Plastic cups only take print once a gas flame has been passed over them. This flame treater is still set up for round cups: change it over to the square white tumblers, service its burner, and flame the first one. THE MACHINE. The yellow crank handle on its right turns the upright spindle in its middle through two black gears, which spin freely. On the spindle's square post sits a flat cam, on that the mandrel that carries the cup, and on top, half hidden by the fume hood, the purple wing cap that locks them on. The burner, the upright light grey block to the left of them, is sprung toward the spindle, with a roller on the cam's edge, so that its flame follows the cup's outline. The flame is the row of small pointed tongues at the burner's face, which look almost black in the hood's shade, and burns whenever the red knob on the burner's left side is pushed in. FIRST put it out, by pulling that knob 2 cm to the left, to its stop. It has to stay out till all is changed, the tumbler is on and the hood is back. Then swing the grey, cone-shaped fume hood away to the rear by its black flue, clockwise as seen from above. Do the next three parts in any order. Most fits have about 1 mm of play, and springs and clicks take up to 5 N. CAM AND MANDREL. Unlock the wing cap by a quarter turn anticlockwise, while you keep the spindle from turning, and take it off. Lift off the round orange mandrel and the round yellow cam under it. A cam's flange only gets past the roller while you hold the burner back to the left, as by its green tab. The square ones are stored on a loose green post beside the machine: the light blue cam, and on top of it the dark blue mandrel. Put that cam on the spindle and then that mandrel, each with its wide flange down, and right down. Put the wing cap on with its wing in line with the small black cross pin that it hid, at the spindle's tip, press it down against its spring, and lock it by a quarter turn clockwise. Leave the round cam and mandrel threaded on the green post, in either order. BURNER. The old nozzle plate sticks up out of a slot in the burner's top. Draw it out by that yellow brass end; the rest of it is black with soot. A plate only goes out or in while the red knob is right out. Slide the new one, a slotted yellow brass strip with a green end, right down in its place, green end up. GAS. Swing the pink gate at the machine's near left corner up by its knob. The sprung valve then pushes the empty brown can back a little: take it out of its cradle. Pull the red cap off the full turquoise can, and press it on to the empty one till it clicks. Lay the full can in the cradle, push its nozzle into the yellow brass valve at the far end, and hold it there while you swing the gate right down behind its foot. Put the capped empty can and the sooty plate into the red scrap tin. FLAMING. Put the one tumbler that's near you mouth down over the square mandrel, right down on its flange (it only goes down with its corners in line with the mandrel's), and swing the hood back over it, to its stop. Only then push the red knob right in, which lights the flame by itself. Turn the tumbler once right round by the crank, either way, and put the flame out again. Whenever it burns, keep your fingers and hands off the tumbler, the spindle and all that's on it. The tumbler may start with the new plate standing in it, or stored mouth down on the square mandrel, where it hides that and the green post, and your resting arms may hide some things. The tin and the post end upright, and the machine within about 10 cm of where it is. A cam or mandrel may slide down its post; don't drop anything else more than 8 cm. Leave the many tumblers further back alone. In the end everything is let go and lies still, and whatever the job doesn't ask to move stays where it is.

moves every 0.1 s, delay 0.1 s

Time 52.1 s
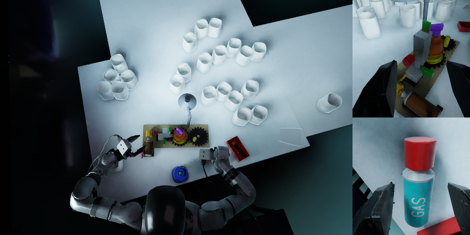C571 R551782288501600502512498599055e570729248 L464745305578526557559500419052e418704245

R498512498499501501460
R499506497499500501460
R500503497499500501460
R499502497499500501468
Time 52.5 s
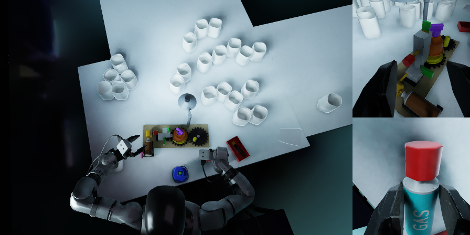C571 R550785288500600502512498599034e569730248 L464745305578526557559500419052e418704245

R500502497499500501467
R500502497499500501467
R500489497
R500476497
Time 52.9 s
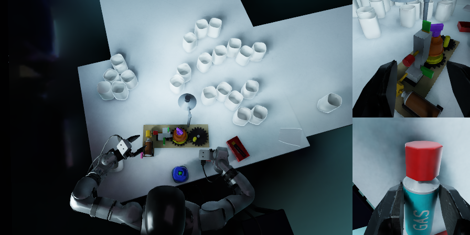C571 R550785288500600501512499599034e570728248 L464745305578526557559500419052e418704245

R498466498e509475505
R497461502e509471507
R496476499
R495492497
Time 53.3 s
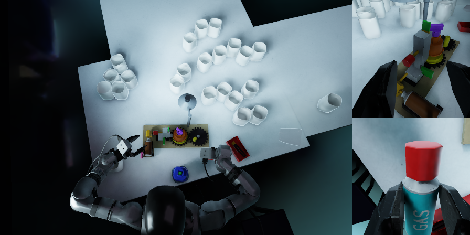C571 R551773288500600502512498599034e572723249 L464745305578526557559500419052e418704245

R497498499
R499498501
R499498501
R499498501
R499498501
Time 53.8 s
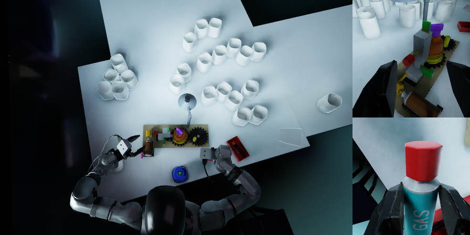C571 R550773287499600501512499599034e572722249 L464745305578526557559500419052e418704245

R500498501
hold
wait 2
R491493501502500508490 L511502493501505497500
R482488501503500517490 L523503485503509494500
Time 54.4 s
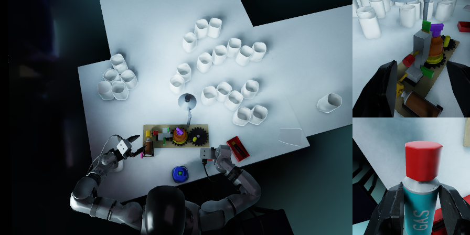C571 R549773287497600501512500599034e573722248 L465745304579525556558499419052e418705246

R472481500504499528490 L540505472505516488500
R465476502506498533490 L552504464508520485500
R462472502506498536490e505501483 L559504459509523482500
R461470503507498537490e503504486 L557503460511522482500
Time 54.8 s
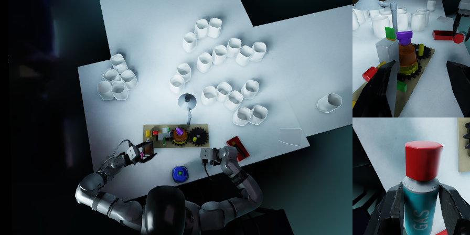C571 R541767286468595503512501599034e574723244 L480749295591512541541496409052e421711251

R461471501506498538490 L546501468510518485500e517538514
R461471501506499538490 L534500475508514489500e514531507
R463470502506499538490 L517497488506507494500
R465470502506499537490 L509497494504504497500
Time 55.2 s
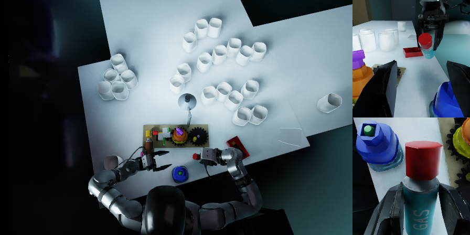C571 R526757286426567507510501599034e573729239 L497750284598492520520500402052e426724257

R466471501506499537490 L501498498
R466471499505499537490 L501500498
R466471498505499537490 L501500497
R468471499505499536490 L501500497
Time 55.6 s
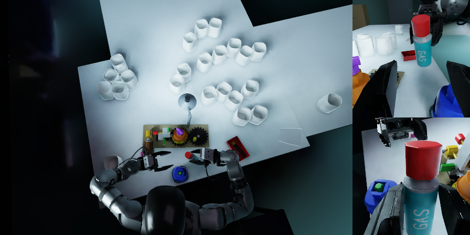C571 R515749286406534508509500600034e568737237 L497749284598491520520501402052e427725258

R471475498504499533490 L501500498
R474478498503499529490
R485488497502499518490
R492495496500499508490
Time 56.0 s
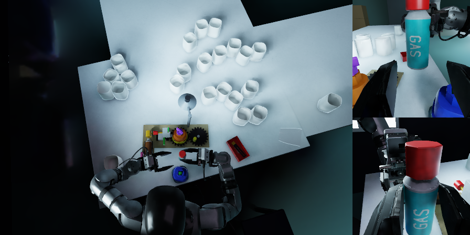C571 R504740286401495509509499600034e560746236 L497749284598490519519501402052e427725258

R497499496500499503490
R496499495499498503490
R497499495499498503490
R497499496499498502490
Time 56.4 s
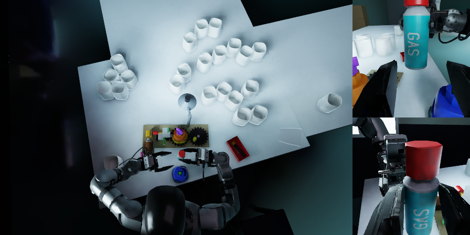C571 R504740286401494509509499600034e559747236 L498749284598490519519501402052e427725258

R498499497
R498500498
R499499499
hold
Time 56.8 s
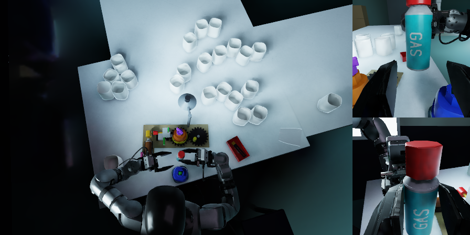C571 R504740286401493508508500600034e558747236 L498749284598490519519501402052e427725258

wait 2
L504500501
L508500502
L511500502500500501500
L511500503
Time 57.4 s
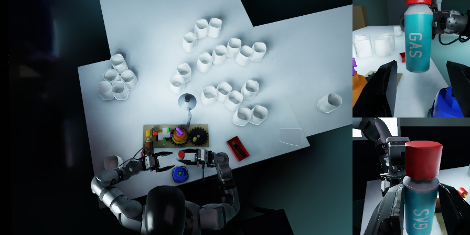C571 R504739286401493508508500600034e558747236 L499750284598490519519501402052e428725258

L510500503
L509500502500500501500
L508499503
L507499503
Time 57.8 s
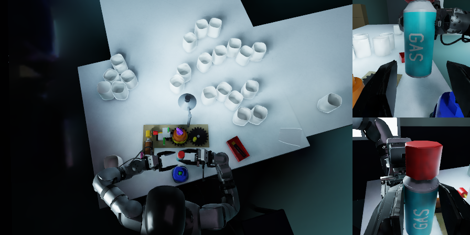C571 R504739286401493508508500600034e558747236 L502750284598491519519501402052e429726260

L507498502
L506498502
L506498502
L507498501
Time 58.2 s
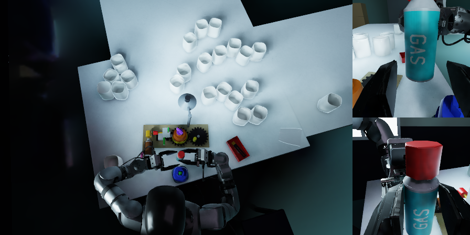C571 R504739286401493508508500600034e558747236 L504750285598492520520501402052e430726261

L507498502
L506497502
L506497502
L506497502
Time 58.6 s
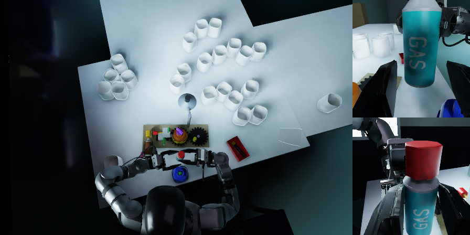C571 R504739286401493508508500600034e558747236 L506750285598492520520501402052e431726262

L507497501
L507497502
L506497502
L504498501500500501460
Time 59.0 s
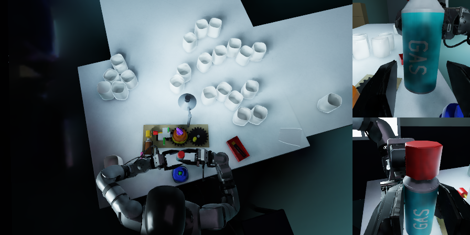C571 R504739286401493508508500600034e558747236 L508750285598492519519501402052e432727262

L502498502500500501460
L501498501501500500462
L501498500501500500468
L501498501501500500468
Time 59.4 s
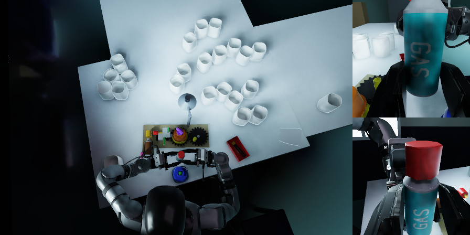C571 R504739286401493508508500600034e558747236 L509750286598493520520500402034e432726263

L501498500501501500468
L501498500
hold
hold
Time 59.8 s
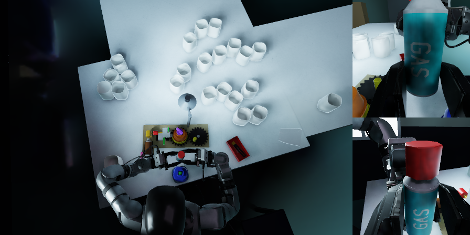C571 R504739286401493508508499600034e559747236 L509750286598493520520501402034e432726263

hold
R499501500500500500515
R499501500500500500515
R499501499500500500513
hold
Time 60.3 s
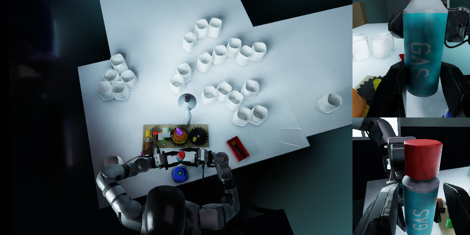C571 R504739286401493508508499600046e558747236 L509749286598493519519502402034e432726263

hold
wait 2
R501492500
R502483500
R504476500
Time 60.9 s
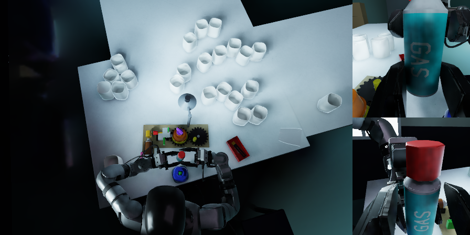C571 R503738285401493507507499600047e559746236 L509749286598493519519502402034e432726263

R504472501
R503481501500501501460
R502490501500501501460
R502496501500501501467
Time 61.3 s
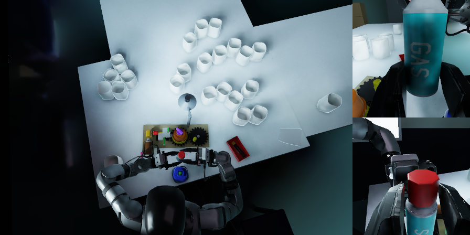C571 R504731285401493508508500600028e561744237 L509749286598492519519502402034e432726263

R502497501500500501473
R502497501500500501473
R502497501500501501473
R502491501
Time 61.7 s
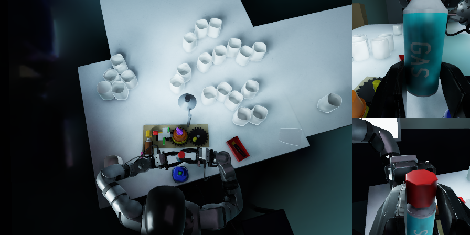C571 R504731285401493508508500600028e562744237 L509749286598492519519502402034e432726263

R503484501
R503479501 L500502501
R503476501 L499503501
R502474499
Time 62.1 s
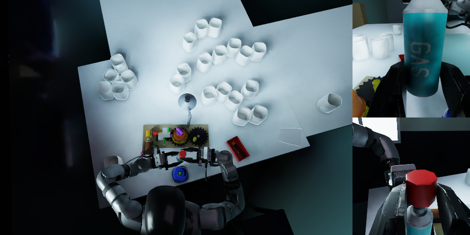C571 R505726285401492508508499600028e563742238 L509749286598492519519501402034e432726263

R503467499
R502476499
R501489500
hold
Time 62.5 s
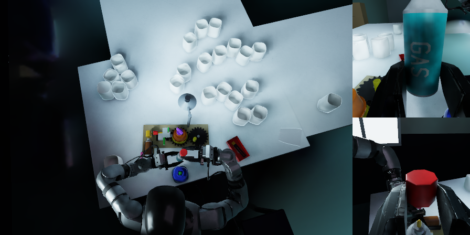C571 R506717285401492508508499600028e566739241 L509749286598493519519501402034e432726263

hold
hold
L488500504497498506490
L476500508493495512490
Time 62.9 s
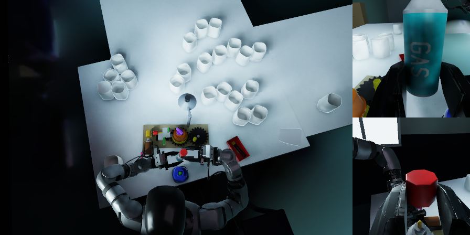C571 R506717285401492508508500600028e566739241 L508750286598495520520502402034e430723261

L461500512488493520490
L453501511484492525490
L445504514481490529490
L446508510479490529490
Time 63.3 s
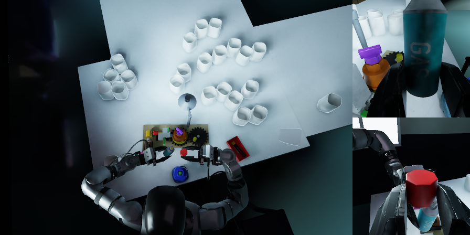C571 R506717285401492508508500600028e566739241 L492748293593521530531499405034e423711256

L443516511478489530490e488478470
L441521511478488530490e494488481
L443522515481489529490
L444522518485489528490
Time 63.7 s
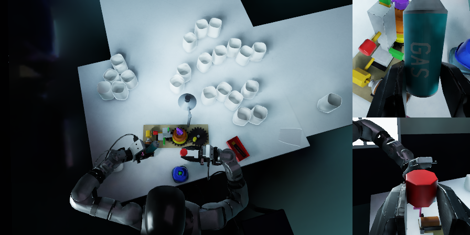C571 R506717285401492508508500600028e566739241 L469752297572562531547490412034e419701247

L448527516486490525490
L451528515488490523490
L452531516489490523490
L448533517489489524490
